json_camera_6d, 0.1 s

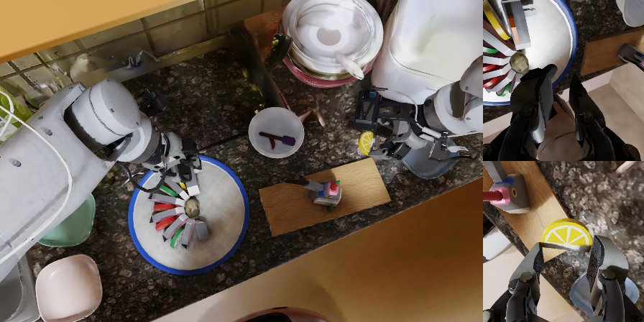R 271 -35 736, -39 26 88, 28 -88 39, 49. L -93 9 706, 42 27 87, 86 -41 -30, 12. Camera 812, 0 -33 -94
{"right": {"position": [0.271, -0.035, 0.736], "rotation": [-0.876, -0.399, -0.271, 0.280, -0.878, 0.387], "gripper": 0.049}, "left": {"position": [-0.093, 0.009, 0.706], "rotation": [-0.271, -0.874, 0.403, 0.864, -0.405, -0.298], "gripper": 0.012}}

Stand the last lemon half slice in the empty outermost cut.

{"right": {"position": [0.235, -0.031, 0.724], "rotation": [-0.869, -0.371, -0.328, 0.234, -0.892, 0.388], "gripper": 0.007}, "left": {"position": [-0.079, 0.004, 0.688], "rotation": [-0.213, -0.890, 0.402, 0.846, -0.374, -0.380], "gripper": 0.012}}
